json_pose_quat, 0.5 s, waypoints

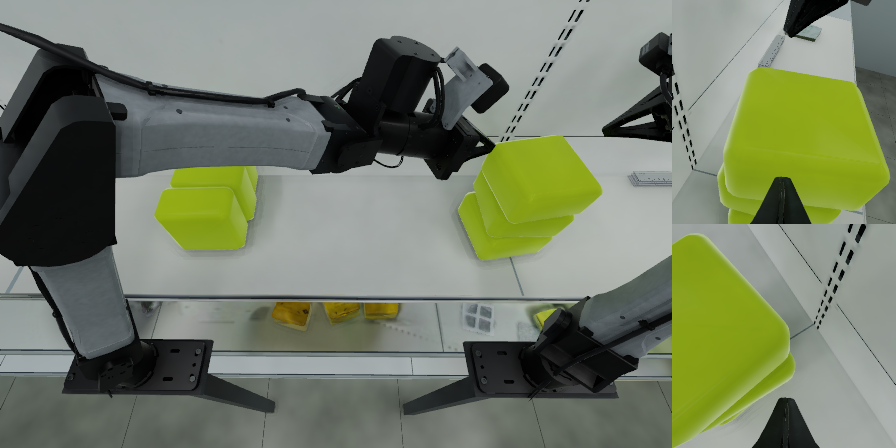R 292 -403 227, 32 58 -75, 87 -49 -1, 0. L 261 -209 224, 16 -93 -33, -96 -23 17, 0. Camera -83 -3 565, 53 1 -85, 1 -100 -1
{"right": {"position": [0.292, -0.403, 0.227], "rotation": [0.182, -0.808, -0.470, -0.305], "gripper": 0.000}, "left": {"position": [0.261, -0.209, 0.224], "rotation": [0.412, 0.670, -0.463, 0.408], "gripper": 0.000}}

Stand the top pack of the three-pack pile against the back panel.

{"right": {"position": [0.292, -0.399, 0.198], "rotation": [0.184, -0.809, -0.468, -0.305]}, "left": {"position": [0.263, -0.212, 0.198], "rotation": [0.415, 0.666, -0.465, 0.411]}}
